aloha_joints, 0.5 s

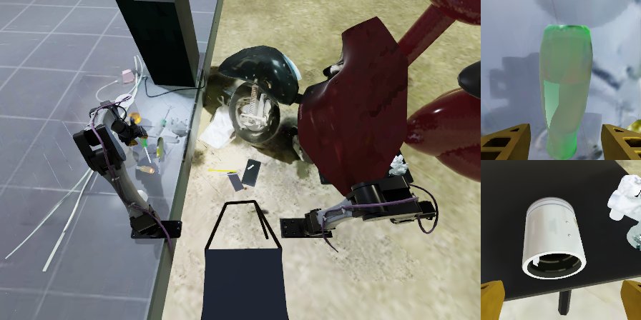R joints -86 98 45 -10 -60 -61, 165 -626 90, 88 -17 -44, -18 -98 3, 78. L joints 25 131 105 -61 15 -2, 430 461 45, 16 -21 -96, 42 -87 26, 46. Camera -136 -27 896, 46 -1 -89, -2 -100 1
[0.436, 2.287, 1.840, -1.062, 0.269, -0.032, 0.50, -1.501, 1.711, 0.794, -0.166, -1.048, -1.058, 0.84]

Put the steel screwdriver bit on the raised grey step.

[0.355, 2.145, 1.858, -1.252, 0.235, 0.263, 0.50, -1.501, 1.711, 0.794, -0.166, -1.048, -1.058, 0.84]
